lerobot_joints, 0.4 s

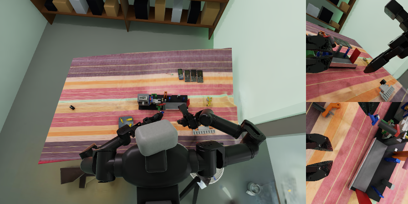R joints -28 -73 55 -134 -109 48 -52, 271 -217 97, 24 12 -96, 42 -91 -1, 23. L joints -2 42 -56 -111 -34 -2 1, 316 -67 116, 49 -84 -25, -59 -11 -80, 6. Camera 66 0 1286, 30 0 -96, -5 -100 -2
{"right_j1.pos": -27.7, "right_j2.pos": -73.3, "right_j3.pos": 54.7, "right_j4.pos": -134.0, "right_j5.pos": -108.6, "right_j6.pos": 47.7, "right_j7.pos": -51.7, "right_grip.pos": 25, "left_j1.pos": -2.4, "left_j2.pos": 42.4, "left_j3.pos": -55.8, "left_j4.pos": -110.6, "left_j5.pos": -34.4, "left_j6.pos": -1.6, "left_j7.pos": 0.7, "left_grip.pos": 7}

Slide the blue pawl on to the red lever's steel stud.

{"right_j1.pos": -27.7, "right_j2.pos": -73.3, "right_j3.pos": 54.7, "right_j4.pos": -134.0, "right_j5.pos": -108.6, "right_j6.pos": 47.7, "right_j7.pos": -51.7, "right_grip.pos": 25, "left_j1.pos": -0.1, "left_j2.pos": 38.9, "left_j3.pos": -58.6, "left_j4.pos": -104.4, "left_j5.pos": -51.0, "left_j6.pos": 1.4, "left_j7.pos": 17.1, "left_grip.pos": 0}
